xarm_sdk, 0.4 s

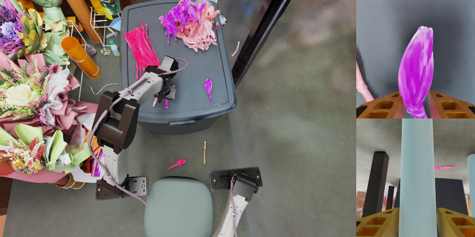R -235 -70 -287, 75 -9 -65, 6 100 -6, 35. L 395 32 16, 21 -3 -98, -23 -97 -2, 20. Camera 2 -2 822, 32 -2 -95, -8 -100 -1
right.set_servo_cartesian([-234.7, -70.0, -287.4, -174.7, 49.0, -179.6])
right.set_gripper_position(313)
left.set_servo_cartesian([395.3, 32.2, 16.3, -179.1, -12.1, -13.6])
left.set_gripper_position(182)

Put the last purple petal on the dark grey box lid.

right.set_servo_cartesian([-234.4, -70.1, -287.2, -174.7, 49.0, -179.6])
right.set_gripper_position(0)
left.set_servo_cartesian([403.5, 27.4, 20.2, -179.7, -13.8, -13.8])
left.set_gripper_position(0)
